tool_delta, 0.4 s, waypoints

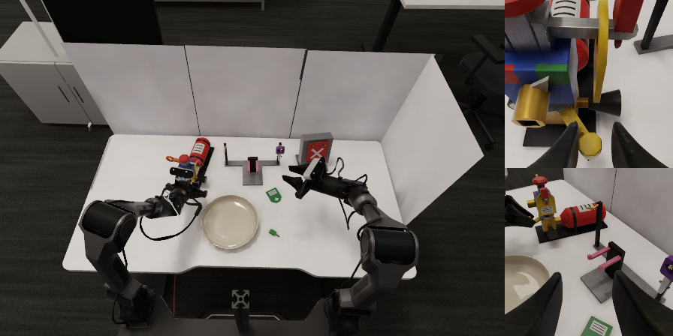R 128 802 515, -79 33 51, 55 1 84, 36. L -206 941 558, 16 64 75, 98 0 -21, 22. Camera 1028, 1 83 55, 100 -1 0

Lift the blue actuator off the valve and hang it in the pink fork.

R500500500500500500499 L509483458502512500537
